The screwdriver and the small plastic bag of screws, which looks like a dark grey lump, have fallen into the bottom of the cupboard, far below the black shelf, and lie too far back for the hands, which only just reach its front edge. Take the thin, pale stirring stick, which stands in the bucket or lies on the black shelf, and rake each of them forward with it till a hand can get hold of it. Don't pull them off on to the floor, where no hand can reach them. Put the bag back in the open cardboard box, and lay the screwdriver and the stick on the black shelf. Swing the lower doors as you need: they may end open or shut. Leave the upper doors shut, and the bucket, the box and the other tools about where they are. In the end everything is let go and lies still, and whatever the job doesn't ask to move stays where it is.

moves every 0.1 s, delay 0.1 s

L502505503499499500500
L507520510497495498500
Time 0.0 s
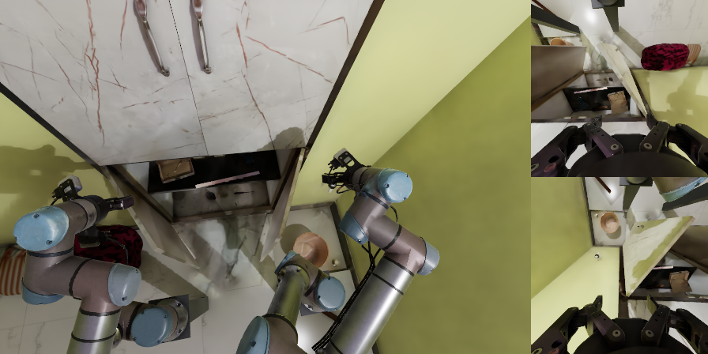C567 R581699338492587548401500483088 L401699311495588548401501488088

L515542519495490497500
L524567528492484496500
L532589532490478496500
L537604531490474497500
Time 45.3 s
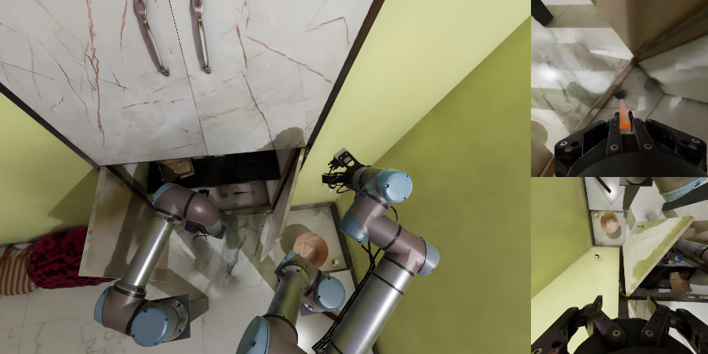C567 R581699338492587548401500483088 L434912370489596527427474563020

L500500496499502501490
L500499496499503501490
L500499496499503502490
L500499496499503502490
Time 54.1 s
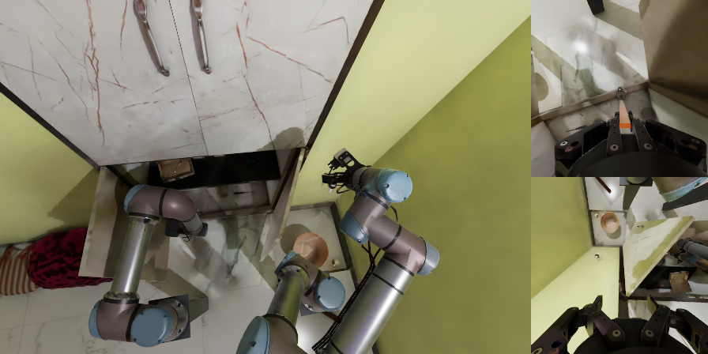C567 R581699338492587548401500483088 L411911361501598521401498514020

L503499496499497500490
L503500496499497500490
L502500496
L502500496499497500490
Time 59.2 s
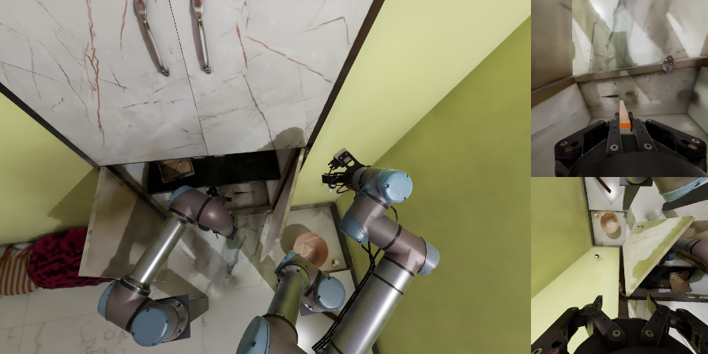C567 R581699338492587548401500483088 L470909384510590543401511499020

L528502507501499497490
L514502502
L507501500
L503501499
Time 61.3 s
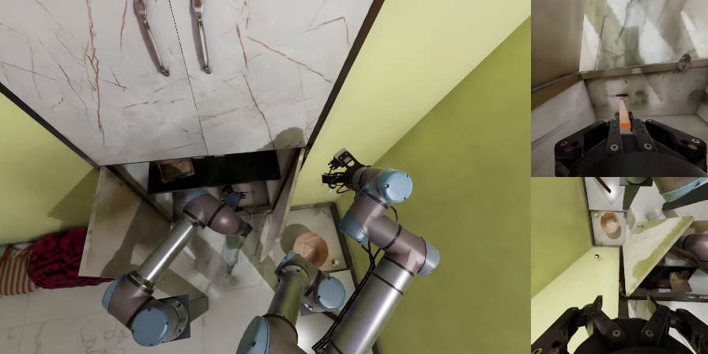C567 R581699338492587548401500483088 L489914390503591541400506495020

L522509505498498505490
L518507504499498504490
L518507502498498504490
L519506499497497505490
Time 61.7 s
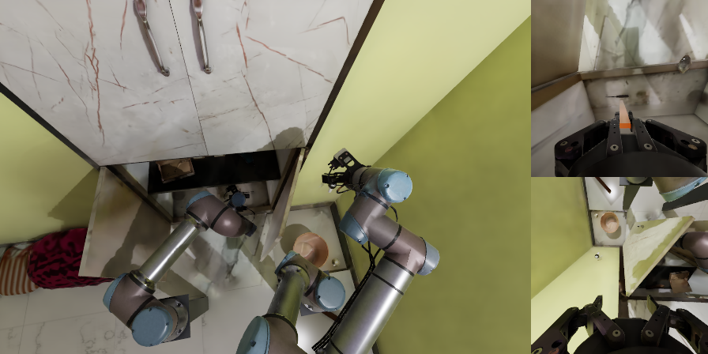C567 R581699338492587548401500483088 L494916391499592540400502493020

L516505498497498504490
L513502496496500504490
L509499494496502503490
L506496492495507504490
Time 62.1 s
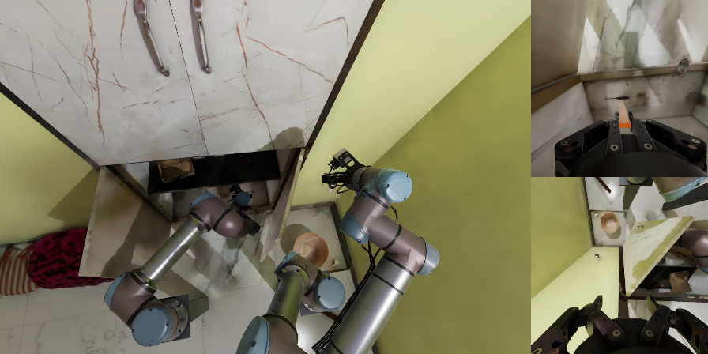C567 R581699338492587548401500483088 L497917390495593538400498492020

L504493491494511505490
L503491489494515506490
L502491489494518507490
L501491488493521508490
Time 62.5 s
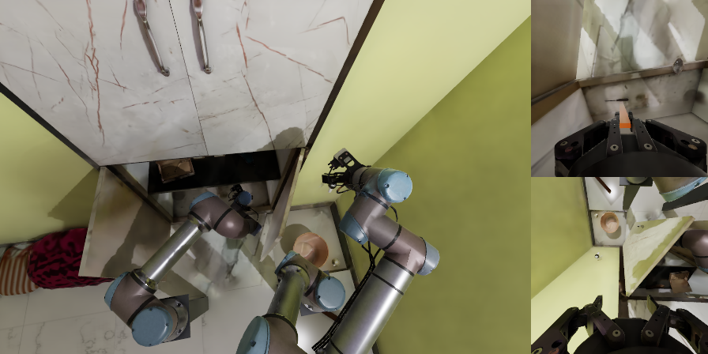C567 R581699338492587548401500483088 L497916387494594534400494500020

L500491487493524508490
L499492486493526509490
L498492486493527509490
L497493485493528510490
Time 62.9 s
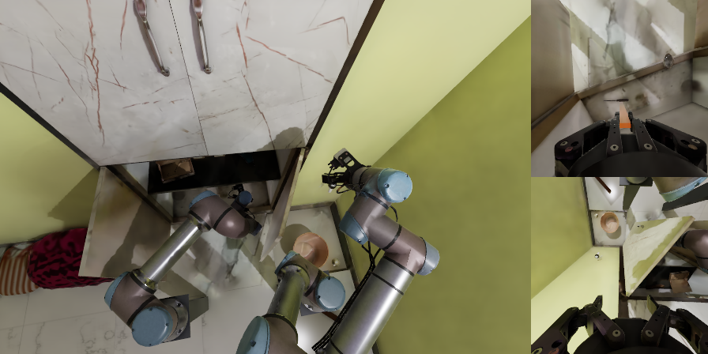C567 R581699338492587548401500483088 L497914384493595529403486522020

L496493485494529510490
L495493485494529510490
L494494486494528510490
L496494490495521508490
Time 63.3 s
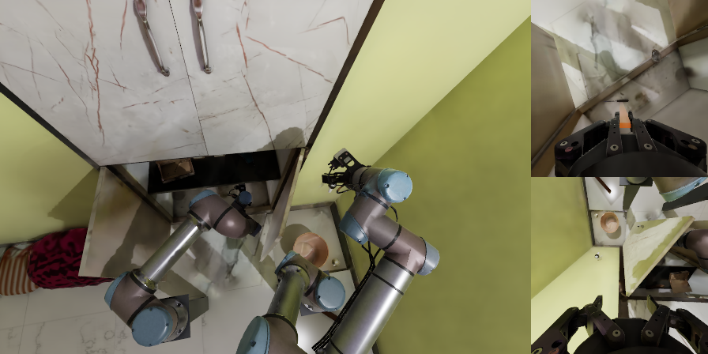C567 R581699338492587548401500483088 L495913380491596526413480545020

L495495491496519507490
L495495492496517506490
L495496492497516505490
L494496493497513504490
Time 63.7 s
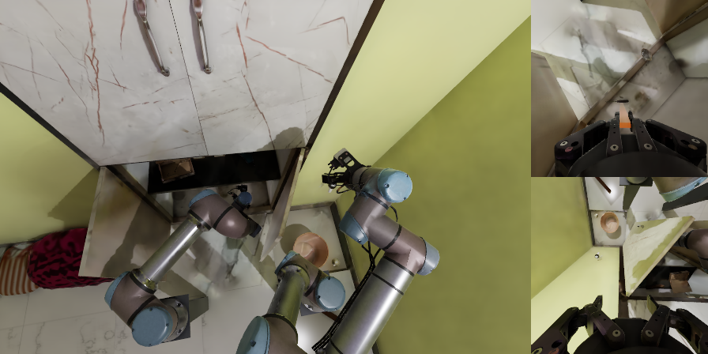C567 R581699338492587548401500483088 L494913378489597524421477557020

L494497494498511503490
L495497495499508502490
L495497496499507501490
L495497497500506501490
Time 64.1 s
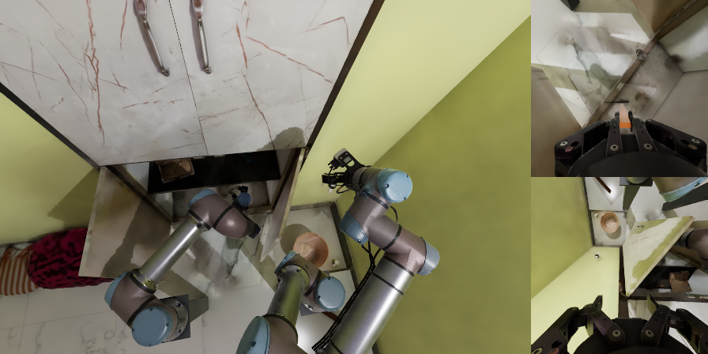C567 R581699338492587548401500483088 L492912376489597523429476566020

L495497498500505501490
L496497498500504500490
L497497498500504500490
L497497499500503500490
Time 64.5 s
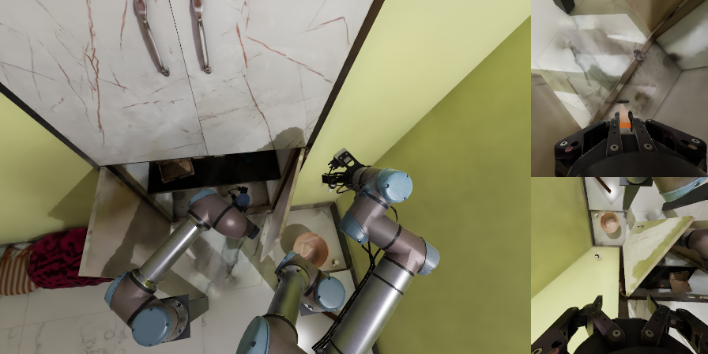C567 R581699338492587548401500483088 L490912375489597523432476569020

L498497499500503500490
L499498500
L499498500500502500490
L499498500500502500490
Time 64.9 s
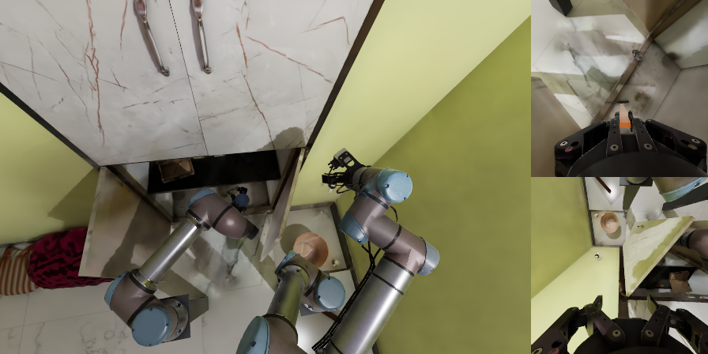C567 R581699338492587548401500483088 L490912374489597523433475570020

L498497499500503500490
L498497499
L498497499500503500490
L498497499
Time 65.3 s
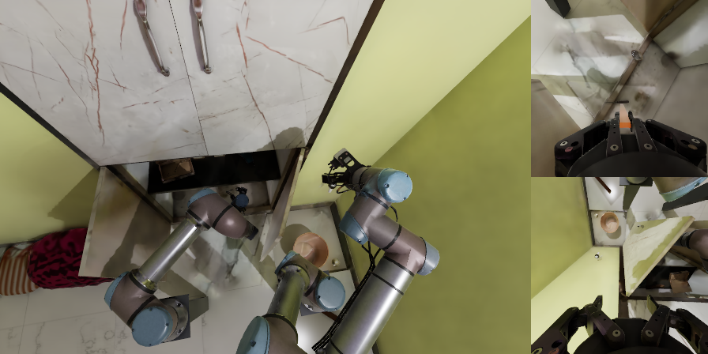C567 R581699338492587548401500483088 L489912374489597523435475572020

L498498499500503500490
L498498499
L499498500
L500497500
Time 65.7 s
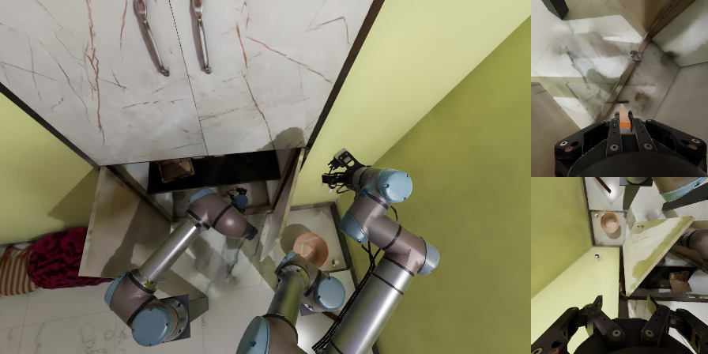C567 R581699338492587548401500483088 L488912373489597523436475573020

L500497501
L501497501
L501498502
L501498501
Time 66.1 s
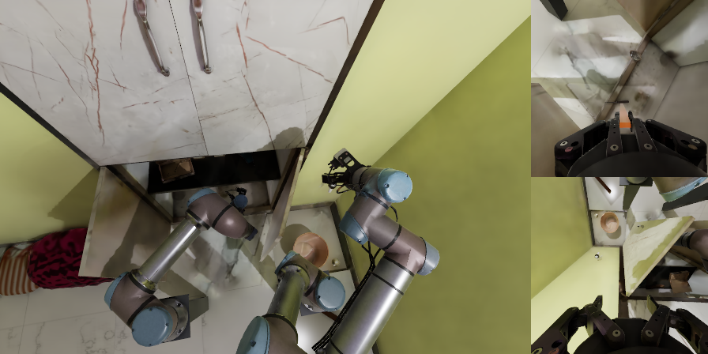C567 R581699338492587548401500483088 L488912373489597523437475574020

hold
hold
hold
hold
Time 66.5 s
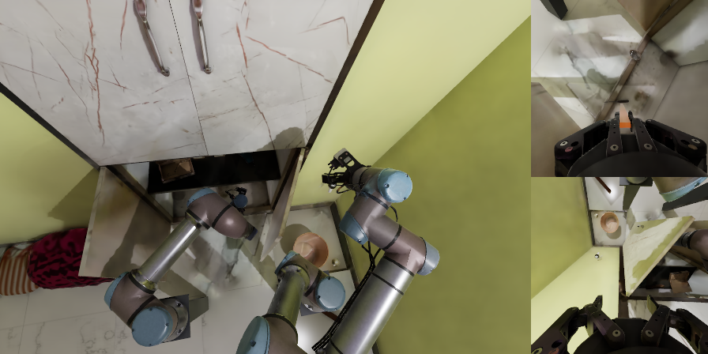C567 R581699338492587548401500483088 L488911373490597523437475574020

hold
L497501498499502502490
L495502496498503503490
L491502494497505505490
L488501493497506506490
L485500491497507506490
L482499490497508505490
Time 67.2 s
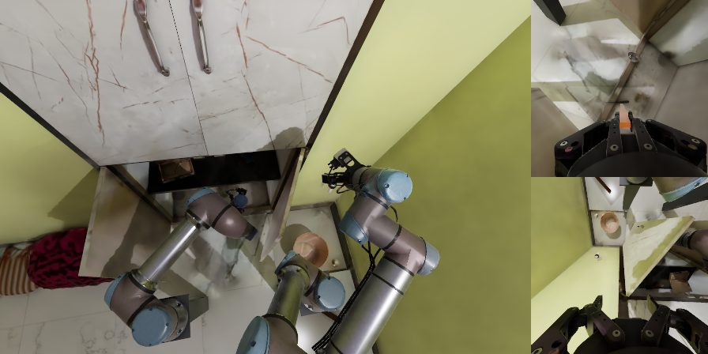C567 R581699338492587548401500483088 L486912372487597522441475577020

L480499489498508504490
L478499489498509504490
L482499492498507503490
L481499492498507502490
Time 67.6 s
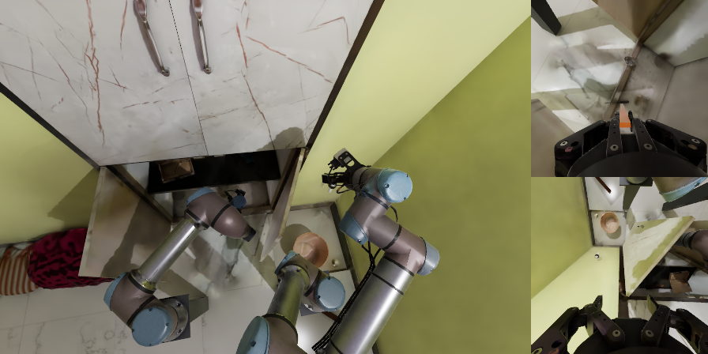C567 R581699338492587548401500483088 L481911369485597521447474581020

L481499493498507502490
L483499494499506502490
L482499493499506502490
L481499493499506502490
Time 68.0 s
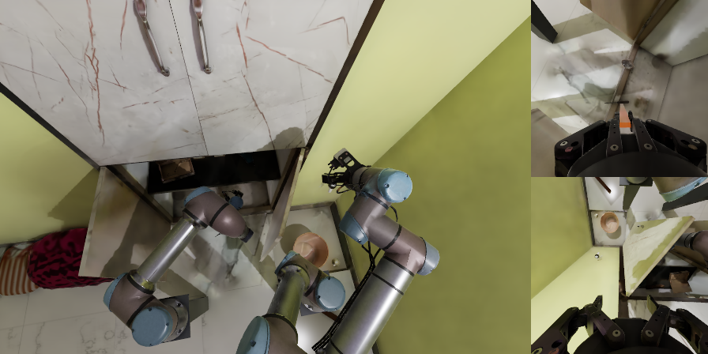C567 R581699338492587548401500483088 L478911368484597520452475584020

L483499494499506502490
L482499494499506502490
L482499494499506501490
L482499494499506501490
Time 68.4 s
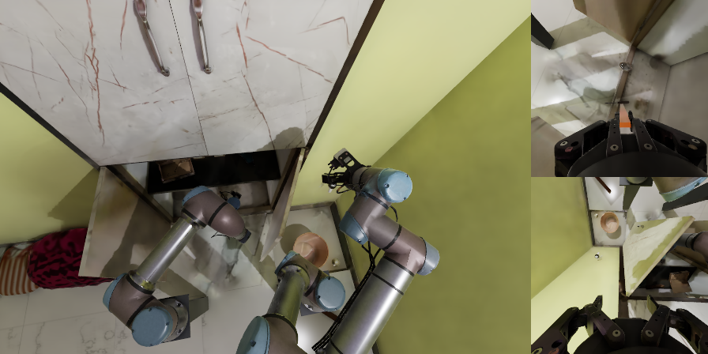C567 R581699338492587548401500483088 L473911366484597520457475587020

L482499494499505501490
L483499494499505501490
L484499495499504501490
L486499496499504501490
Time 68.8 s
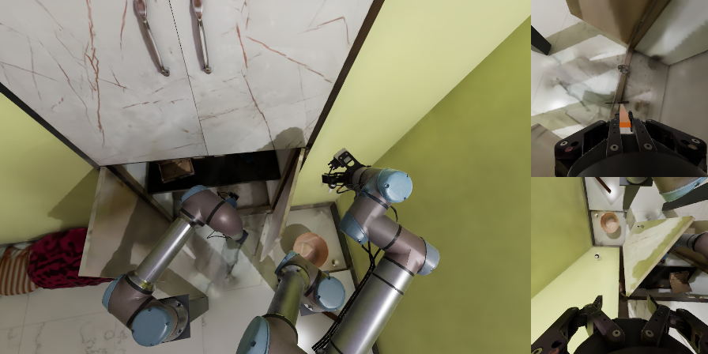C567 R581699338492587548401500483088 L469911364484597520461475589020

L489499497499503501490
L490500497499503501490
L491500497
L491500497499503501490
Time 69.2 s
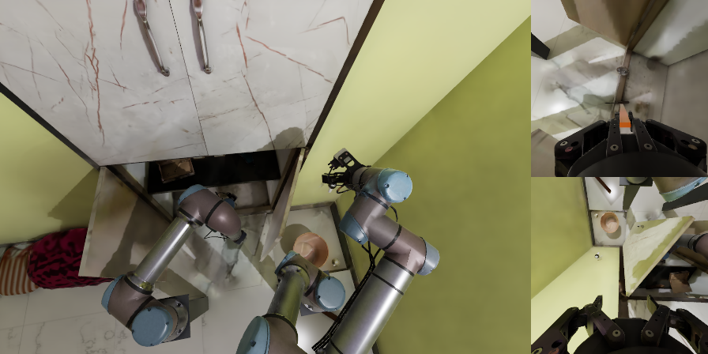C567 R581699338492587548401500483088 L466911364484597520463476590020

L491500497
L492500498
L492500498
L493500498500502500490
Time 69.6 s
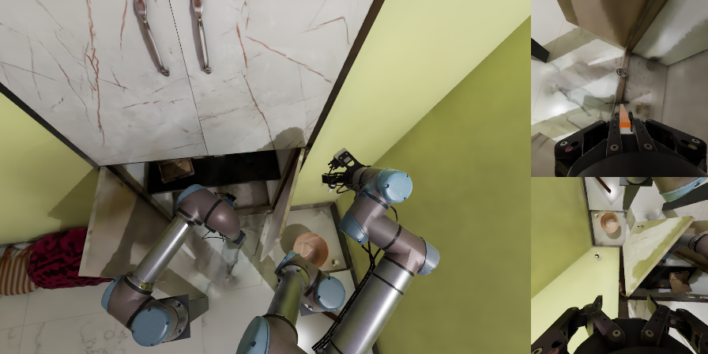C567 R581699338492587548401500483088 L464911363484597520465476590020

L494500498
L495499499
L495500499
L496500499
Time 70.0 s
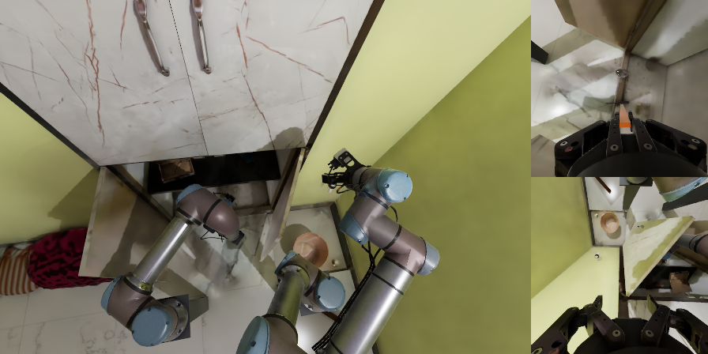C567 R581699338492587548401500483088 L462910363484597520466476591020

L496500499500501500490
L496500499
L496500499
L496500499499501500490
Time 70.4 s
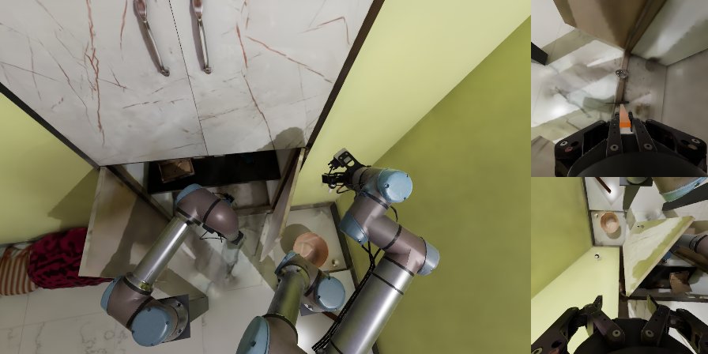C567 R581699338492587548401500483088 L462910363484597520466476591020

L496500499
L496500499499501501490
L496500498
L495500498
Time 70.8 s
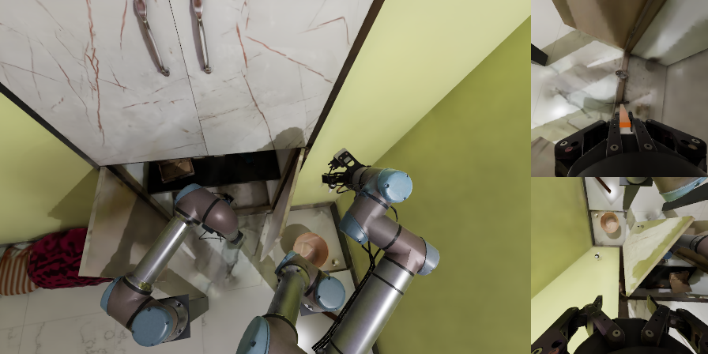C567 R581699338492587548401500483088 L461910362484597519467476591020

L495500498500501501490
L496500499
L497500500
hold
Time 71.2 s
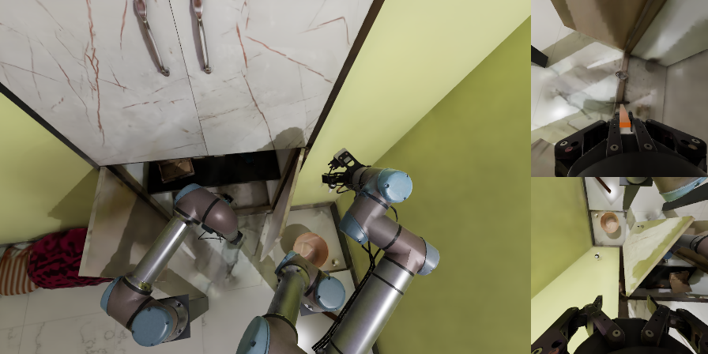C567 R581699338492587548401500483088 L460910362484597519468476592020

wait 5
L495500498499501500490
L491500497
L486500495499502501490
L484499495
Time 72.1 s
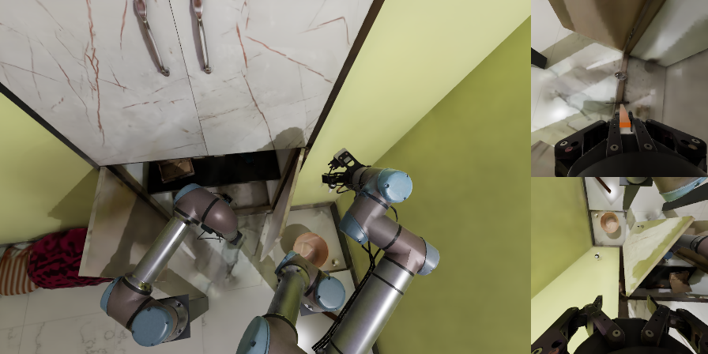C567 R581699338492587548401500483088 L458910362483597519469476592020

L481499495499502501490
L479499495
L483499496499502501490
L482498497
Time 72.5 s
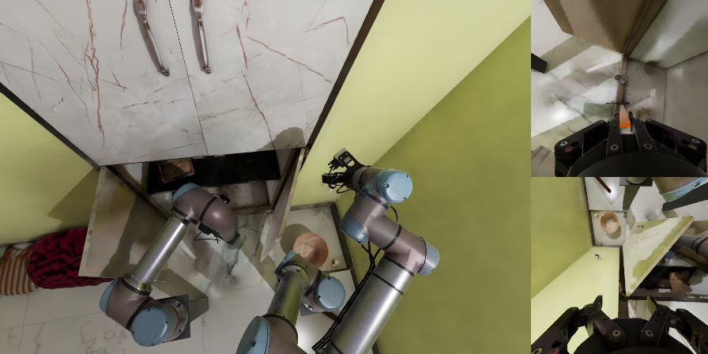C567 R581699338492587548401500483088 L453910360483597519470477593020

L482498497
L485498497
L484498497
L482499497500499499490
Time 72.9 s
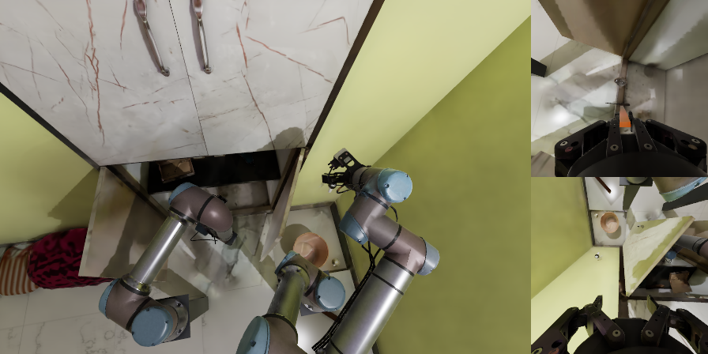C567 R581699338492587548401500483088 L449910359482597518471477593020

L485499498
L484499497500498499490
L484499497499497499490
L488499497
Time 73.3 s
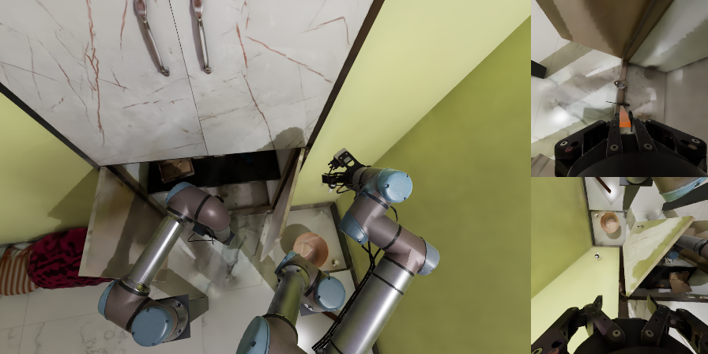C567 R581699338492587548401500483088 L445910359482597518471477593020

L495496499
L503492500500499499490
L507487499501500499490
L509483498502500500490
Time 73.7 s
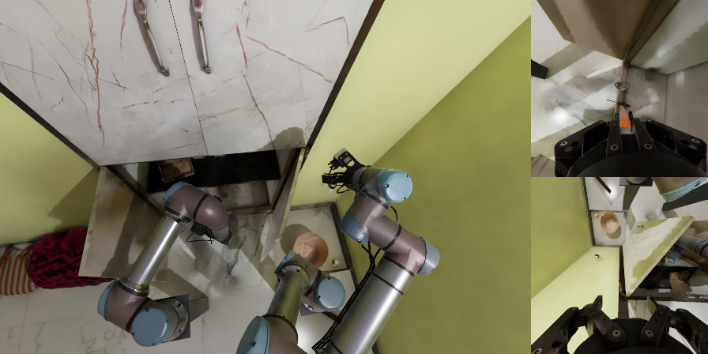C567 R581699338492587548401500483088 L443909358483597517469478592020

L508485498
L508483497
L507481497502500501490
L506485498
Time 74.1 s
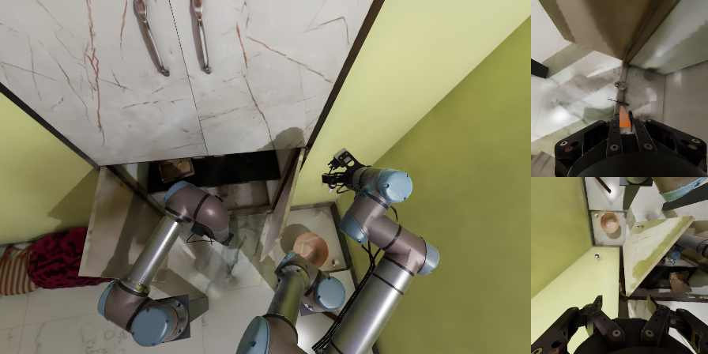C567 R581699338492587548401500483087 L445905357482597519469477592020

L506484497
L506483497502500500490
L505486498
L504490499
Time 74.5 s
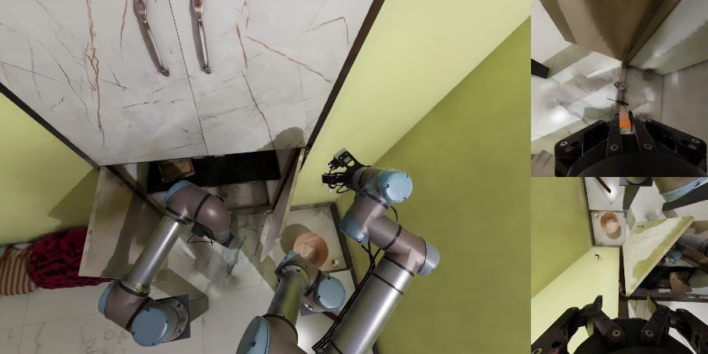C567 R581699338492587548401500483087 L446902357482596520469475592020

L503494500
L503496500
L502498500
L502498500
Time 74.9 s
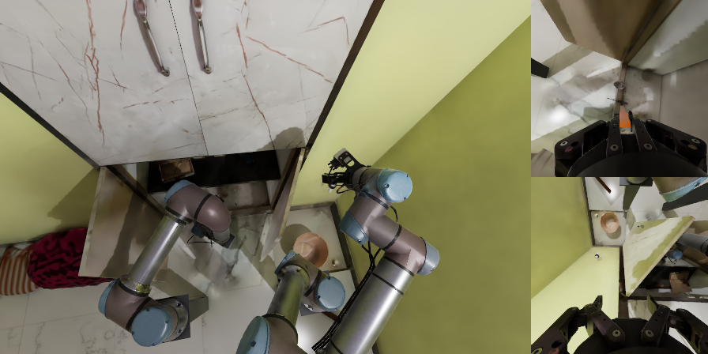C567 R581699338492587548401500483087 L446900356482596521469475592020

L502499501
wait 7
L498502502501502501490
L497503504501505502490
L496506508502509504490
L494509511502512506490
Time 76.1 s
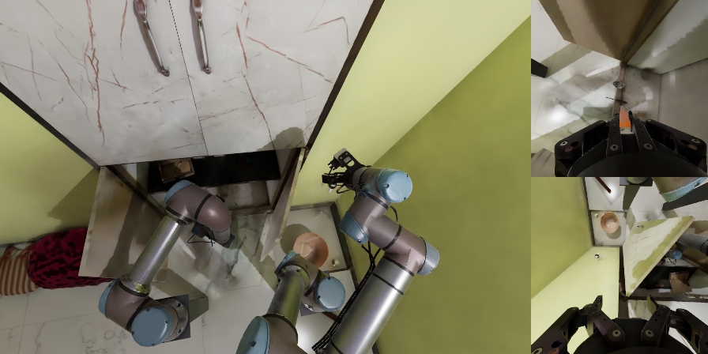C567 R581699338492587548401500483087 L447900357482596522472474592020

L494511513503514507490
L493511514503515507490
L493512515503515508490
L493512515503515508490
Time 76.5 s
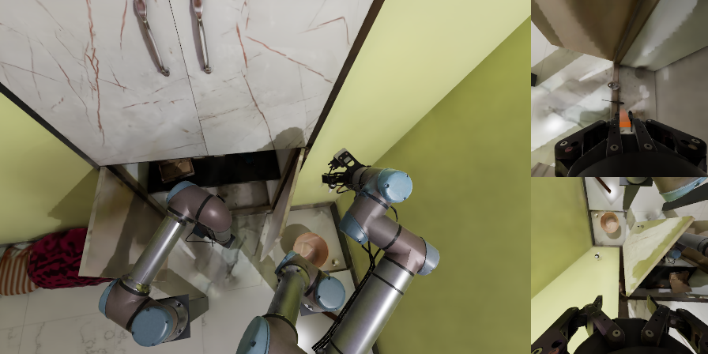C567 R581699338492587548401500483087 L446902360480594526482470594020

L494513515503514507490
L494513514503513507490
L495516512503510505490
L494518510504506503490
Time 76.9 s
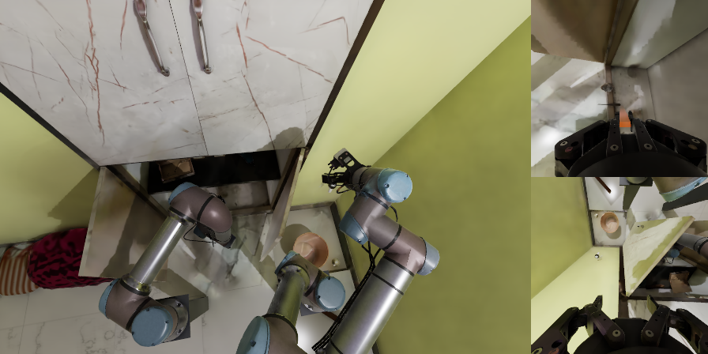C567 R581699338492587548401500483087 L444905364478592531495467594020

L495516507503504502490
L495518505
L496520503
L497517502
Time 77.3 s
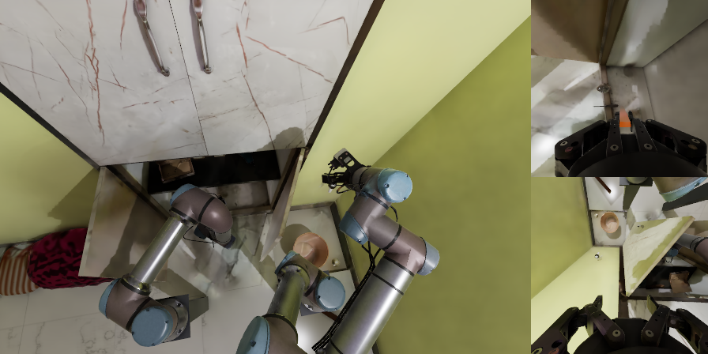C567 R581699338492587548401500483087 L444909367477591534500465594020

L497513499499500499490
L497509497
L497505494497500499490
L497503493497500499490
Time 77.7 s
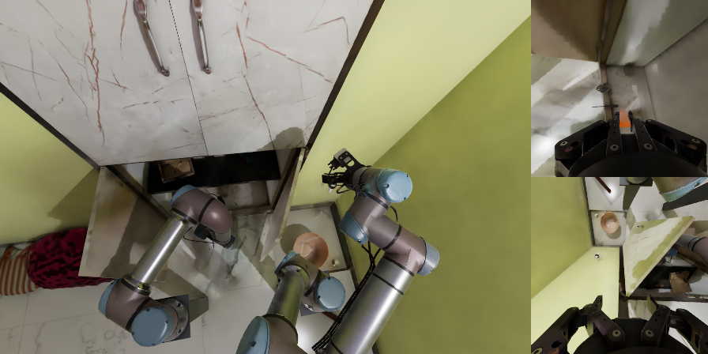C567 R581699338492587548401500483087 L443912367478591534500465594020

L497501492497500500490
L497499492497500500490
L498498494
L499498495
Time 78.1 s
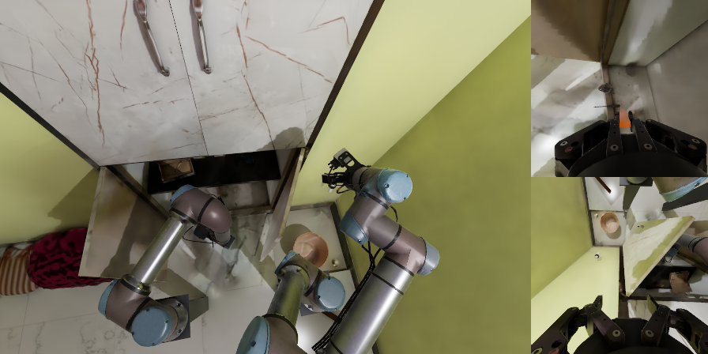C567 R581699338492587548401500483087 L443912365478592532500467594020

L499497498
L500494501501500500490
L500489502
L500484502
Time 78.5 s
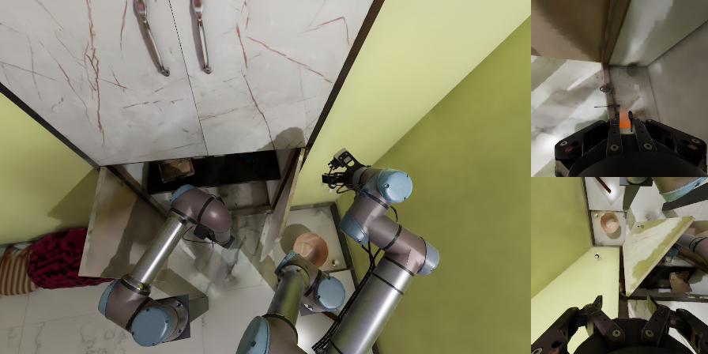C567 R581699338492587548401500483087 L443912365478592532500468595020

L500485502
L500483501
L500481500
L500484500
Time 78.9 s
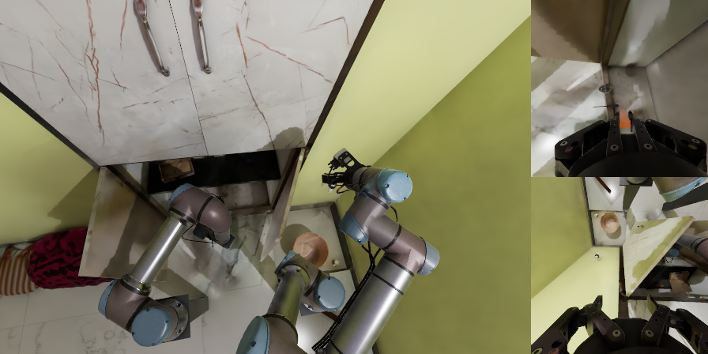C567 R581699338492587548401500483087 L443908365478592532500467594020

L499483499
L499483499
L499486499
L499490499
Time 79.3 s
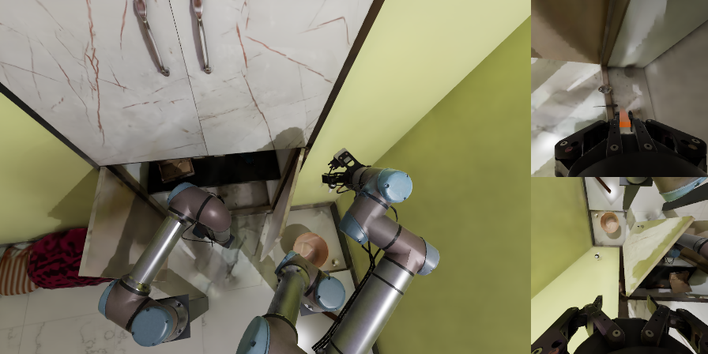C567 R581699338492587548401500483087 L443904365478592532500467594020

L499494499
L499497499
hold
hold
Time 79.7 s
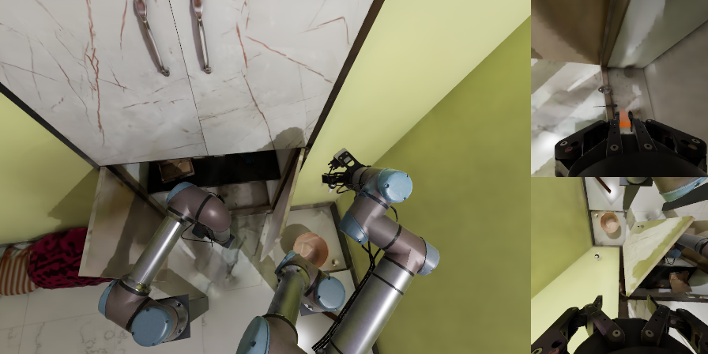C567 R581699338492587548401500483087 L443902365478592532500467594020

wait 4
L501499500
L503495499499500497490
L505489497498501493490
L509480494496503488490
L512470491495504483490
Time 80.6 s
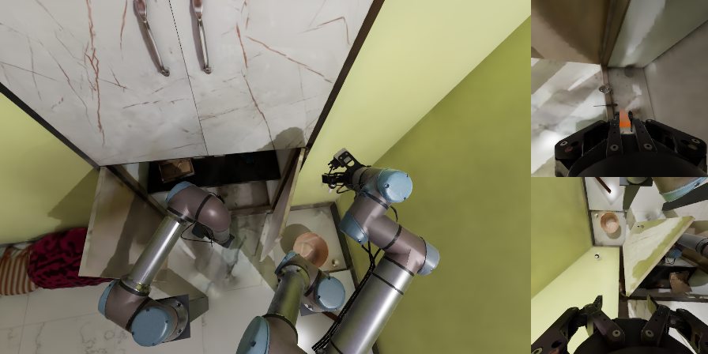C567 R581699338492587548401500483087 L443901365480593532499467595020

L516459488494506478490
L519447485494508474490
L522435481494509470490
L524422478496511467490
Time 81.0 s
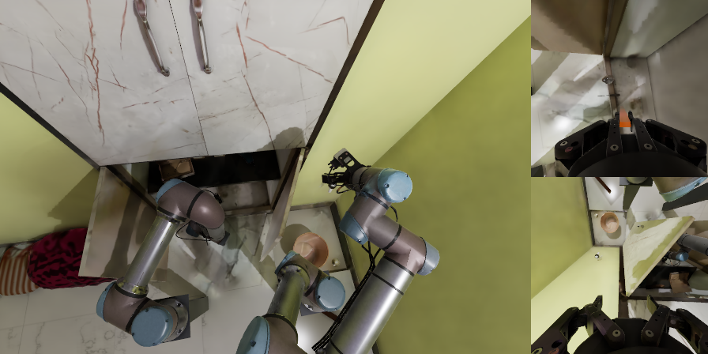C567 R581699338492587548401500483087 L447892362497596528499472596020

L525410474498512464490
L525399471500514463490
L524389467502515462490
L522381464505515462490
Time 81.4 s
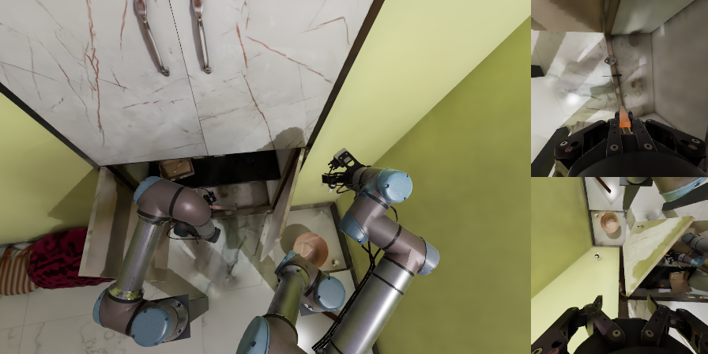C567 R581699338492587548401500483087 L453872356527593523501475597020

L520377460507515463490
L516376457509514464490
L513378456510514466490
L509385456511513469490
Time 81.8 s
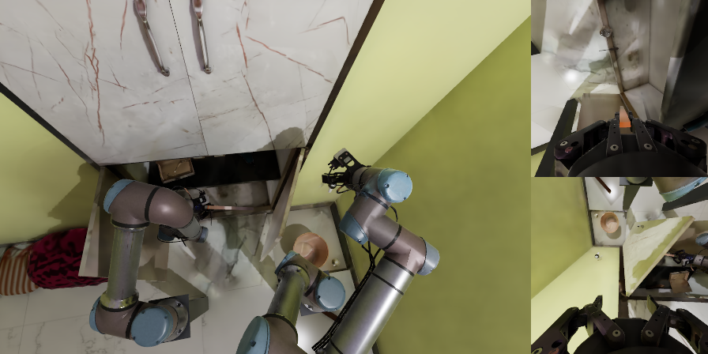C567 R581699338492587548401500483087 L458840346561576522504469595020

L506394457511511472490
L504408461511510477490
L502425467509508481490
L501445475507506486490
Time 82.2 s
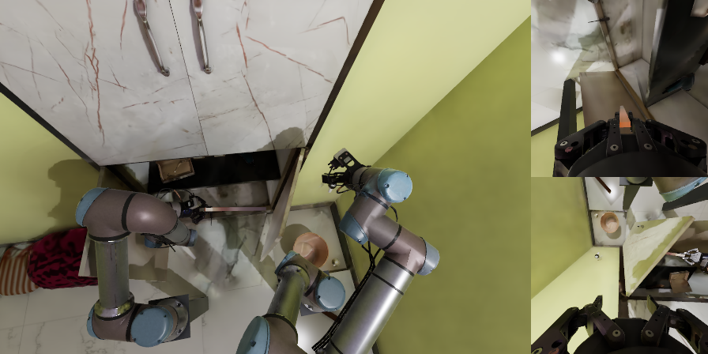C567 R581699338492587548401500483087 L459818337576561521505461592020

L500465483505503491490
L500479490503502495490
L500489495502501497490
L500495497
